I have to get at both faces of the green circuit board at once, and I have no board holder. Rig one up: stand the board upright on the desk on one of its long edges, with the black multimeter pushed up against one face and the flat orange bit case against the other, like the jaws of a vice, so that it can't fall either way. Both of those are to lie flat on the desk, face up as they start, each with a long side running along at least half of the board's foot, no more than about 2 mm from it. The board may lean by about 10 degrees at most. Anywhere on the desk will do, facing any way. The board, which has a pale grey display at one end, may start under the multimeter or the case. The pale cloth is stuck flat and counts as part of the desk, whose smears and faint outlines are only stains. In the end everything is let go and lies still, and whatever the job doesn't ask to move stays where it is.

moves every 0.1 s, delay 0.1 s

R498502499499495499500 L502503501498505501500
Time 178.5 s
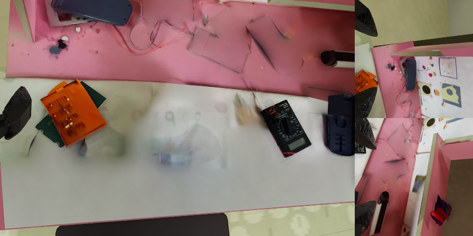C568 R629633324474559576594498534093e628622205 L460632307515557581599497484093e479623191

R497504498498490498500 L503505501496510501500
R498506497496486497500 L504508502495514502500
R498508497495483497500 L503509503494516503500
R498508497495482497500e540485506 L504511503493517504500
R498508497495482496500e538484507 L504511503493518504500
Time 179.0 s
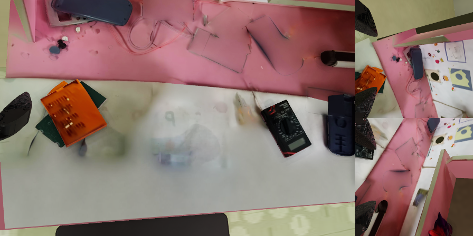C568 R626635323457564563582498557093e639618207 L463636308531565569592498461093e465618194

R498508496495482496500 L505511503493519504500
R496508497495482497500 L504511503493518504500
R496508497496482496500 L505511503494518505500
R496508497497481495500 L505511503494518506500
R496508497497481495500 L505511502494518506500
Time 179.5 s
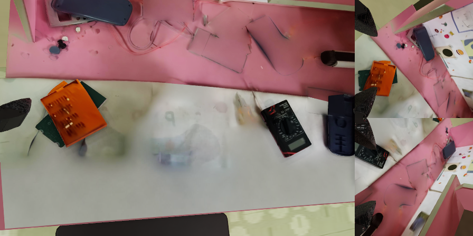C568 R624639321445572542558497581093e654611214 L466641309545574549574499433093e448610201

R496508497497482495500 L505511503494518505500
R496508497497482495500 L505512503495518506500
R496508497497481495500 L505511503495518506500
R496507497497481495500 L506511502496518506500
R496507497497482495500 L504511502497518507500
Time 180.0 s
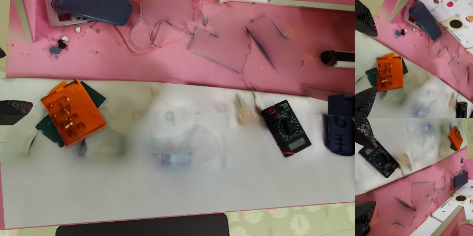C568 R622642319441578522531497595093e663604221 L469645311550582529552499415093e438601210

R495508497498482495500e519477521 L504512502496518507500
R495508497499481495500e519475522 L504511503496518508500
R498508496499481494500 L505511503498518508500
R497508496499481494500 L506511502498519507500
R496507497500482495500 L505511502498518507500
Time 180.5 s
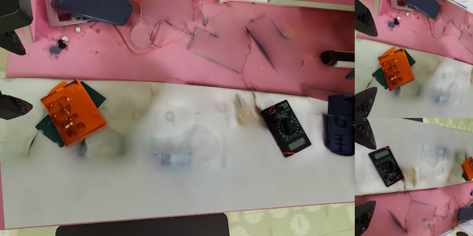C568 R620646317445583501498497600093e671594232 L472650312545589509522499402093e433595221

R497507498501482494500e508481523 L504511504499518508500e497490522
R497508498501482494500e507481524 L505511503500518508500e498490521
R498507498500481494500 L504510503500518508500
R496508497500481495500 L505510502500518507500
R495507499502482495500e497494521 L506510504501518506500
